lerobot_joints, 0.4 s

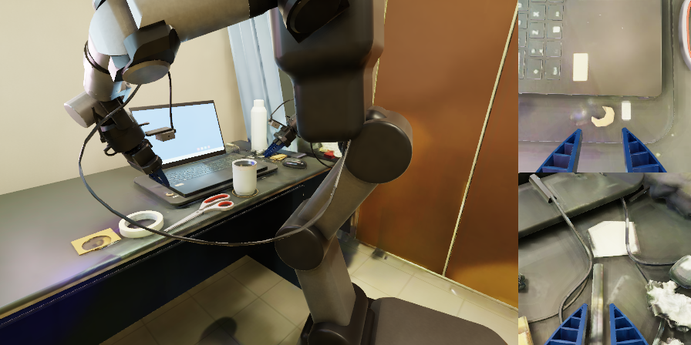R joints -2 -45 -4 -52 70 -61 -16, 329 -402 10, 55 53 -64, 69 -72 0, 17. L joints -63 50 -75 -59 -66 -61 6, 405 163 66, -13 -46 -88, -97 26 1, 31. Camera -188 720 378, 42 -84 -35, -90 -44 0
{"right_j1.pos": -2.0, "right_j2.pos": -44.6, "right_j3.pos": -4.0, "right_j4.pos": -52.4, "right_j5.pos": 69.9, "right_j6.pos": -60.6, "right_j7.pos": -15.7, "right_grip.pos": 16, "left_j1.pos": -63.0, "left_j2.pos": 49.8, "left_j3.pos": -74.6, "left_j4.pos": -59.5, "left_j5.pos": -65.6, "left_j6.pos": -61.2, "left_j7.pos": 5.9, "left_grip.pos": 30}

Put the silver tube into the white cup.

{"right_j1.pos": -2.0, "right_j2.pos": -44.6, "right_j3.pos": -4.0, "right_j4.pos": -52.4, "right_j5.pos": 70.0, "right_j6.pos": -60.6, "right_j7.pos": -15.7, "right_grip.pos": 0, "left_j1.pos": -63.0, "left_j2.pos": 49.8, "left_j3.pos": -74.6, "left_j4.pos": -59.5, "left_j5.pos": -65.6, "left_j6.pos": -61.2, "left_j7.pos": 5.9, "left_grip.pos": 31}
